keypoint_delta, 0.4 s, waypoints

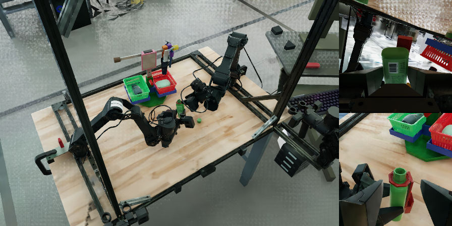R 76 875 878, -79 55 26, 43 20 88, 42. L 55 940 867, 38 -1 92, -88 32 36, 38. Camera 1036, 0 74 67, 100 0 0

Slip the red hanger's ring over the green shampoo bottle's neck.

R514482501540554493520525493 L469496503550488480484518504
